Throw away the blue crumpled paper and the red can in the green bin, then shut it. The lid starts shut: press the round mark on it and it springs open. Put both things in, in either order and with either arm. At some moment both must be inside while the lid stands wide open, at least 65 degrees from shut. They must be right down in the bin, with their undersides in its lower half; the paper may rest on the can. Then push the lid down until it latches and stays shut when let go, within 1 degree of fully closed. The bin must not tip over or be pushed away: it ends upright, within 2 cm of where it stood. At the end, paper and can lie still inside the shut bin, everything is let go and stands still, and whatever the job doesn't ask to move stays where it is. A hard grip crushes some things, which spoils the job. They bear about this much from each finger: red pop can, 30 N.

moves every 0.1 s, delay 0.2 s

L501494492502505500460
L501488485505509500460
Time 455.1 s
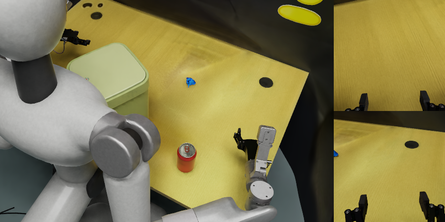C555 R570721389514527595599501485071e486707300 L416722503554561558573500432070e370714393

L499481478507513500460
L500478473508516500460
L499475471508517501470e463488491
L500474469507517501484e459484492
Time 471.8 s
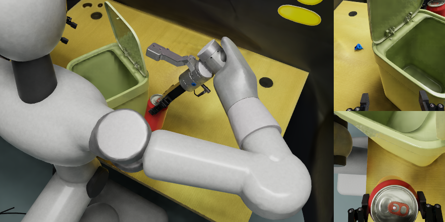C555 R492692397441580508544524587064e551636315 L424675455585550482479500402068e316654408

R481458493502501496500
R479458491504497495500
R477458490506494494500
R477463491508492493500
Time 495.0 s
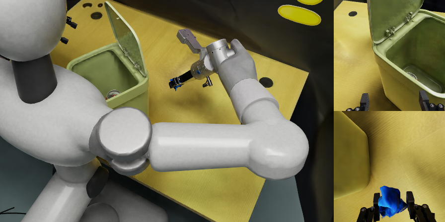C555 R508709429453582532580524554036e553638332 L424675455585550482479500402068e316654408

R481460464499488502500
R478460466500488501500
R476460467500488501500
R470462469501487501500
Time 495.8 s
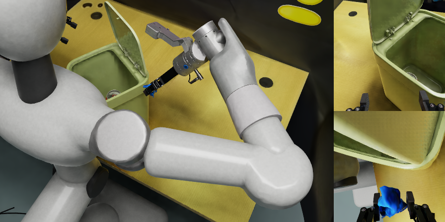C555 R487681400440579510555532577036e552634319 L424675455585550482479500402068e316654408

R483488490502494499500
R481488495504493497500
R474484496508491495500
R473484496508490495500
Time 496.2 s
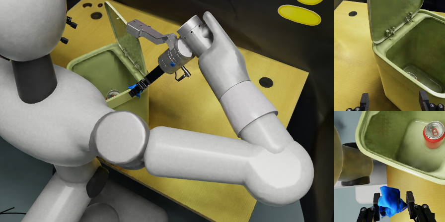C555 R478676396440580507548529583036e552631321 L424675455585550482479500402068e316654408

R475484505510491493500
R474483514514491490500
R483489509509494493500e495477516
R484491512509495494500e493476515
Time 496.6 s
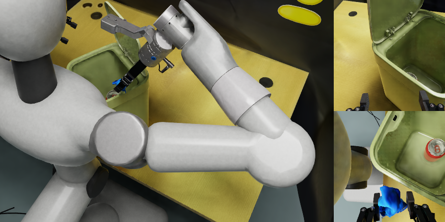C555 R467669398447584512539512591036e551625328 L424675455585550482479500402068e316654408

R482489521512496493500
R482490518511496493500
R485496515508498495500
R487499514507499496500
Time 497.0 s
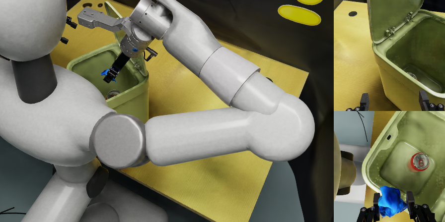C555 R460666404453586520534497594036e549617336 L424675455585550482479500402068e316654408

R488501512505499497500e491482509
R490501510504499498500e491481505
R494500510504500498500
R495499508503500498500
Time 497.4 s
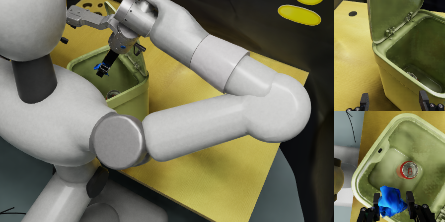C555 R456666409456586526534489594036e547613341 L424675455585550482479500402068e316654408

R495500506503500499500
R495499506e493488500
R495500505502500499500e492486499
R497499506503500498500
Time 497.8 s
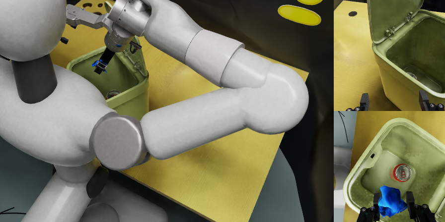C555 R453667411457585529534486593036e544609343 L424675455585550482479500402068e316654408

R497499505503499499500
R498499503
Re497494499
Re497495498
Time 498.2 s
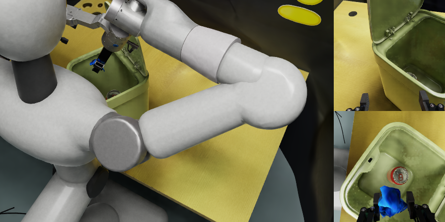C555 R453667413458585531533483593036e543606343 L424675455585550482479500402068e316654408

hold
hold
hold
R495509510502498498500
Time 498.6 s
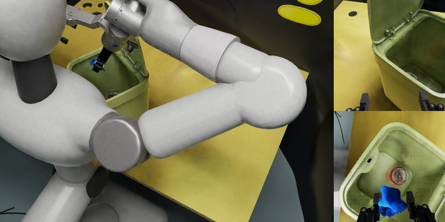C555 R453667413458585531533483593036e542605345 L424675455585550482479500402068e316654408

R491520519504496496500
R489527522505498496500
R489528523506500497500
R490525518504499498500
R491526518504503500500
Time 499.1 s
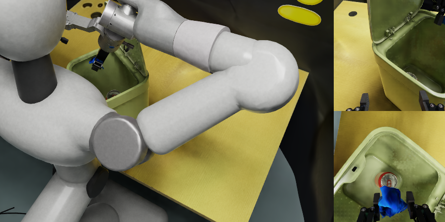C555 R449676423461584538530472591036e539605354 L424675455585550482479500402068e316654408

R493525524505508501500
R494523516503507501500
R495519512501509503500e499516521
R497517513501513505500e499519520
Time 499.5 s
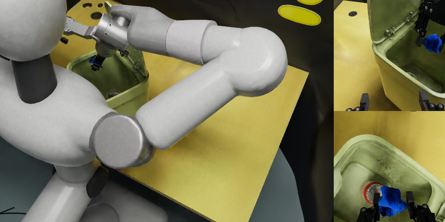C555 R446684431464581547537467586036e537608363 L424675455585550482479500402068e316654408

R496516508500514505500
R495513504499514505500
R496511500498514505500
R497511499498514505500
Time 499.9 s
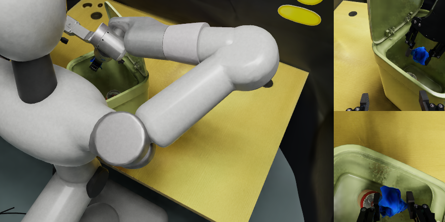C555 R445689436469578555557469576036e536613370 L424675455585550482479500402068e316654408

R499513498498514506500e498513513
R500515497497514506500e499516512
R499517496496514507500
R498518498496513507500
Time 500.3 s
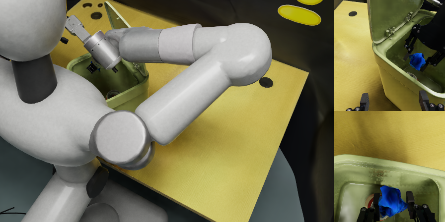C555 R446694436476577559575477562036e535617375 L424675455585550482479500402068e316654408

R499520498496513507500
R500520500496513508500
R500520500496513508500e502529509
R501519501496514507500e502531509
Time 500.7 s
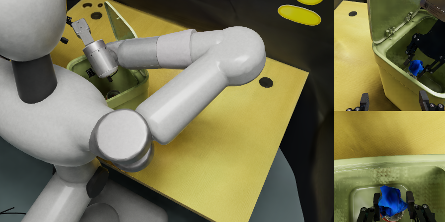C555 R445700436478577560587488547036e534624379 L424675455585550482479500402068e316654408

R499519500496514508500
R500518501496514507500
R503519500496514506500
R503520501496514505500
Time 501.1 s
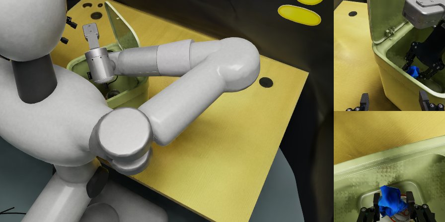C555 R446707438483578560596499528036e534633383 L424675455585550482479500402068e316654408

R504526499495514503500
R504530498495513502500
R502521498496507501500
R504517496496504499500
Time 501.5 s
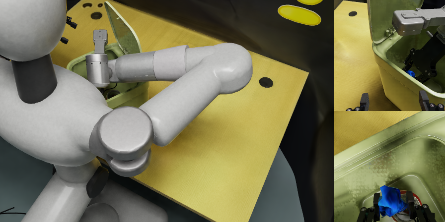C555 R448717438491581558600506508036e531640386 L424675455585550482479500402068e316654408

R507516496496504497500
R507517495496504497500
R505514497497504498500
R503509498498502498500
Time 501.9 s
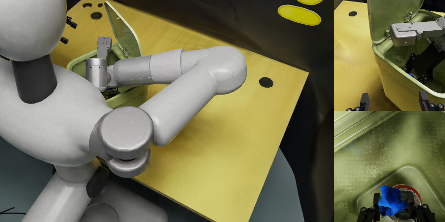C555 R450722437496584555600503503036e529643388 L424675455585550482479500402069e316654408

R503506497498501498500e495494504
R505506496498502497500e495492504
R506504498498501497500
R505504498498501498500
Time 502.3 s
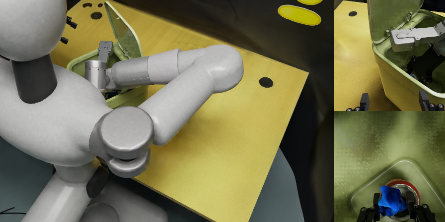C555 R451725435500585552600500499036e527644389 L424675455585550482479500402069e316654408

R505504498498501498500
R506504497498502497500
R505504498498501497500
R502502499499500499518
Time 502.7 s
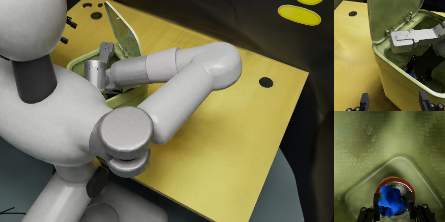C555 R453727434504587550600497498036e527643390 L424675455585550482479500402069e316654408

R501501500500500500518
R501501500500500500514
Re498496501
Re498496501
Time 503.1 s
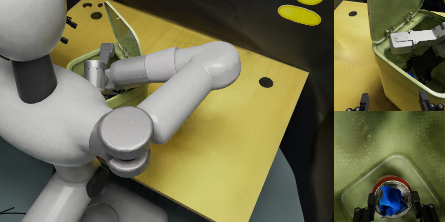C555 R453727434504587549600496498052e526642391 L424675455585550482479500402069e316654408

hold
hold
hold
hold
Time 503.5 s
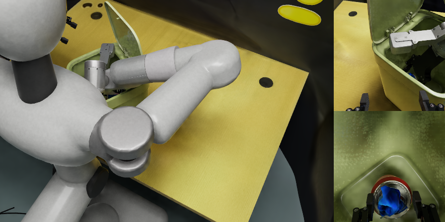C555 R453727434504587549600496498053e527640390 L424675455585550482479500402069e316654408

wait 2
R497485504503498501500
R494471509507496502500
R492461510508492503500
R491460507507488504500
R491461505507486503494
R491464503506485502494
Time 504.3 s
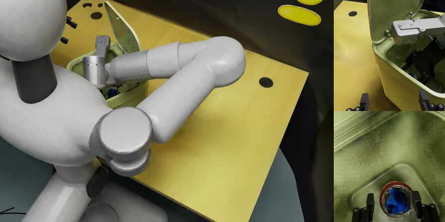C555 R449715436494583556600500510053e529636387 L424675455585550482479500402069e316654408

R490467501505484501487
R491468501505485500487e513493484
R491467502505485499487e512497485
R490466502505484499487
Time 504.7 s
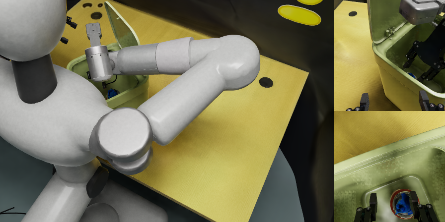C555 R445702436480578559595500533039e535629381 L424675455585550482479500402069e316654408

R492464503506484498487
R493462504507485497487
R494456505508485496487e507492487
R495451505509484496487e507495487
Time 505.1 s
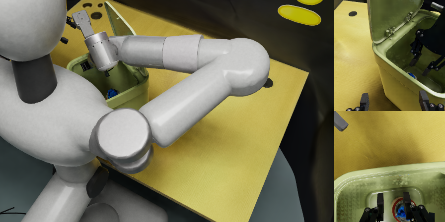C555 R440688436467575557584495554022e538626375 L424675455585550482479500402069e316654408

R496445502511485498490
R498442499512486499492
R501439497513488501494
R504438497513490504495
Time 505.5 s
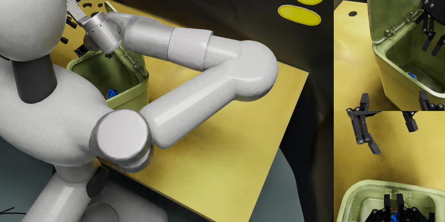C555 R437668435457569558568483571005e541623368 L424675455585550482479500402069e316654408

R514440501510494508500
R523444504506497512500
R535453511499501516500
R543461514494504517504
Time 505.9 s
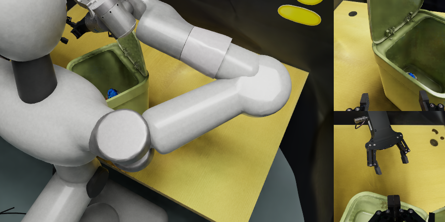C555 R440644434443555560561479577000e547624358 L424675455585550482479500402069e316654408

R544474516491506516500
R540484514490506515500
R528492509493504510500
R527498509491505509500
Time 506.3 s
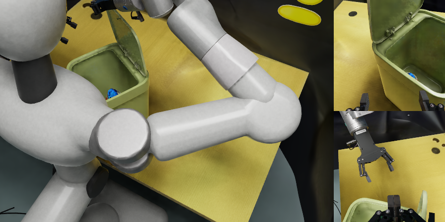C555 R455633438434548557566503575000e551629348 L424675455585550482479500402069e316654408

R529502509487505511500
R530510510485506512500
R526516508484505512500
R521523505483504511500
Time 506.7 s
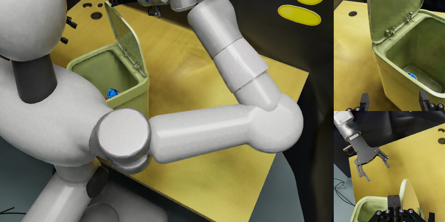C555 R466634441429547552568528567000e552632345 L424675455585550482479500402069e316654408

R519526503483503511500e501502494
R513527500485502509500e501501494
R510524498487502508500
R493515489495498503500
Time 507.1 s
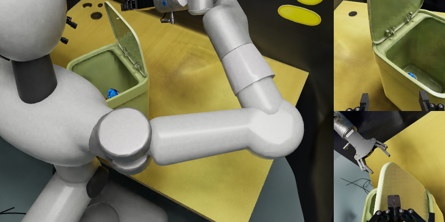C555 R472644442424548544564551557000e553634343 L424675455585550482479500402069e316654408

R480508483503495498500
R482501487504496497500
R482504487504495496500
R476507483506493495500
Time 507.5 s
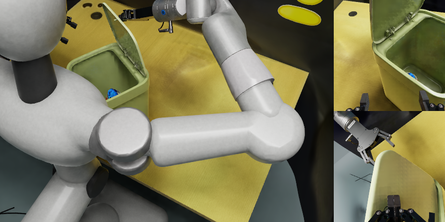C555 R466647437422548540562551560000e553635342 L424675455585550482479500402069e316654408

R476506483505492496500e499494500
R477510484505491495500e499494503
R476513483506490492500
R481510486503493495500
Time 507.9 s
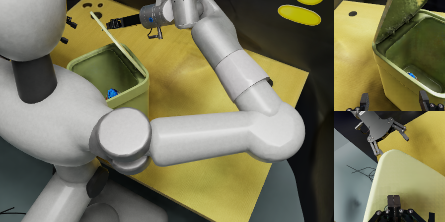C555 R457651430422551535558540571000e553634343 L424675455585550482479500402069e316654408

R482513487503493495500
R479519486505490492500
R483514488503492495500
R484516489502493495500
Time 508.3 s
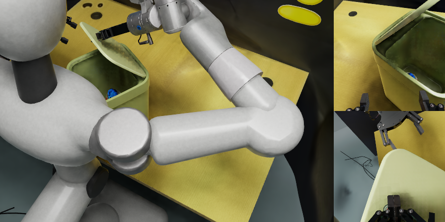C555 R450656426423556530554531579000e552633346 L424675455585550482479500402069e316654408

R483524488503491492500
R485520488501492494500
R487521489501493494500
R488527489503493492500e496495512
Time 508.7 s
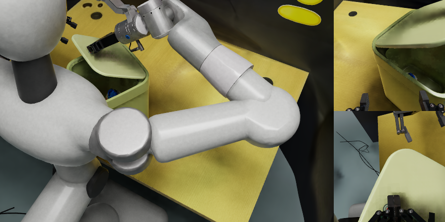C555 R444664421426562524547523585000e551633351 L424675455585550482479500402069e316654408

R488523489502494493500e496494510
R493519492503496493500
R496519494505497493500
R496518494504497494500
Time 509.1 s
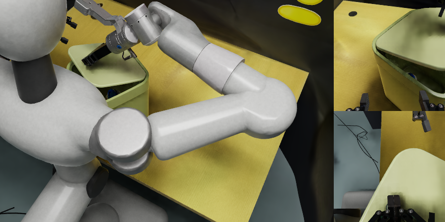C555 R440673418431569522542514590000e550632355 L424675455585550482479500402069e316654408

R496515495502497495500
R498510496501498497500
R499508497502499497500
R500508498503500497500
